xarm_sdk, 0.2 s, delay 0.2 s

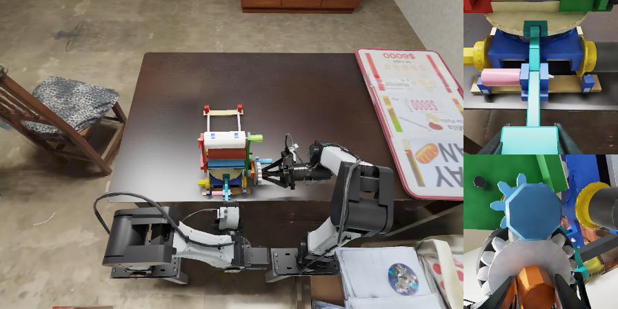R 249 -130 136, 9 96 -28, -28 -24 -93, 27. L 147 -3 73, 89 3 -45, 4 -100 0, 29. Camera -98 -2 843, 51 -2 -86, -2 -100 2
right.set_servo_cartesian([249.2, -130.2, 136.3, -106.7, 14.1, -9.7])
right.set_gripper_position(234)
left.set_servo_cartesian([146.7, -2.9, 73.2, -179.6, -63.2, 1.8])
left.set_gripper_position(255)

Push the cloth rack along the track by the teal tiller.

right.set_servo_cartesian([252.5, -133.4, 110.8, -106.6, -10.9, -3.0])
right.set_gripper_position(236)
left.set_servo_cartesian([146.7, -2.9, 73.2, -179.7, -63.2, 1.9])
left.set_gripper_position(0)
